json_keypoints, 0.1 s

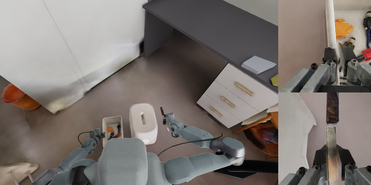R 430 -287 261, 49 12 -86, 23 -97 0, 15. L 354 279 107, 52 -15 -84, 6 -98 21, 8. Camera -6 -44 1542, 49 -1 -87, -1 -100 1
{"right": {"points": [370.6, -301.2, 364.7, 425.8, -270.0, 261.3, 433.9, -303.9, 261.3]}, "left": {"points": [292.4, 297.0, 208.0, 355.1, 265.4, 109.8, 353.4, 292.4, 103.9]}}

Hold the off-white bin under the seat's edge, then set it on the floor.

{"right": {"points": [370.5, -311.1, 330.4, 425.9, -286.7, 226.3, 431.0, -306.0, 226.4]}, "left": {"points": [290.9, 297.6, 206.3, 353.0, 270.0, 106.9, 351.7, 289.5, 102.7]}}
